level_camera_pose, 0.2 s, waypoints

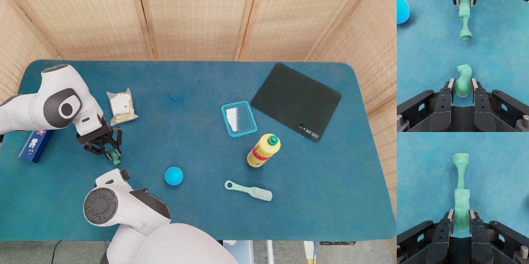R -197 815 64, -5 99 10, 87 -1 49, 20. L -284 817 228, 25 85 -47, -88 0 -48, 23. Camera 860, 2 94 35, 100 -2 0
R451704266495599510587499549020 L429704307525585453412500452023

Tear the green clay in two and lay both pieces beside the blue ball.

R452703266495599509588500548000 L429703307526584453412500452000
